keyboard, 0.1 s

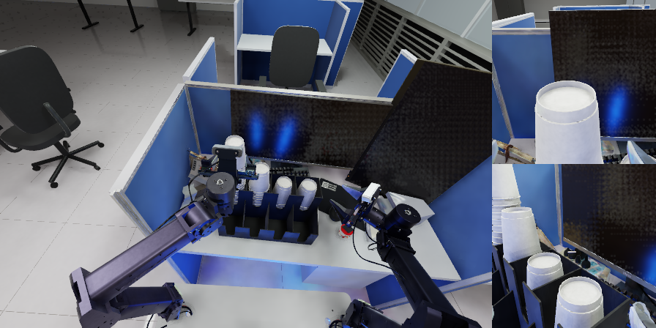R 345 579 396, -71 1 71, 71 2 71, 88. L -30 446 439, 9 1 100, 100 1 -9, 86. Camera 869, 2 74 68, 100 -3 0

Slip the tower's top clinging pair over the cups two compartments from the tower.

L> r1 w5
